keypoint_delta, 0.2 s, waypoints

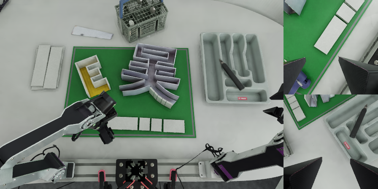R 485 701 226, -28 94 19, 58 0 81, 63. L -138 771 172, 11 99 12, 53 5 -85, 71. Camera 861, 1 94 35, 100 -1 0

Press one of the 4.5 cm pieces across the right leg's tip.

R500500500498500497503500504 L565498514464502468510504498
